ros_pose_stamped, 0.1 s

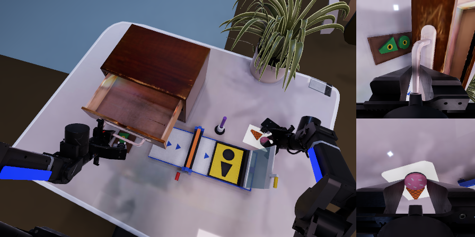R 550 -285 17, 19 36 -91, -87 49 2, 39. L 352 283 148, 71 -5 -71, 70 -6 71, 13. Camera 225 -25 803, 36 14 -92, 32 -95 -2
right_pose: {position: {x: 0.5503, y: -0.2850, z: 0.0168}, orientation: {x: -0.493, y: 0.845, z: 0.112, w: 0.175}}
right_gripper: {position: 0.0388}
left_pose: {position: {x: 0.3516, y: 0.2835, z: 0.1482}, orientation: {x: 0.679, y: 0.626, z: 0.264, w: 0.278}}
left_gripper: {position: 0.0134}

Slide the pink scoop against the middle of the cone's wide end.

right_pose: {position: {x: 0.5491, y: -0.2851, z: 0.0147}, orientation: {x: -0.497, y: 0.844, z: 0.106, w: 0.170}}
right_gripper: {position: 0.0283}
left_pose: {position: {x: 0.3518, y: 0.2835, z: 0.1483}, orientation: {x: 0.679, y: 0.626, z: 0.264, w: 0.278}}
left_gripper: {position: 0.0000}
